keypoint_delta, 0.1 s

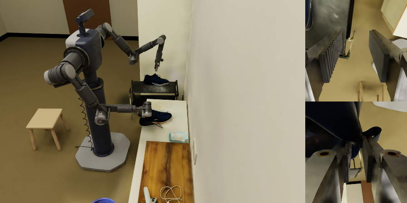R -99 1247 1539, -19 78 60, -98 -12 -16, 12. L 33 1081 2056, -18 98 6, 14 8 -99, 32. Camera 1331, 0 59 81, 100 0 0

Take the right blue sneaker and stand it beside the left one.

R499488500489499498512502502 L500500500501500496500500505
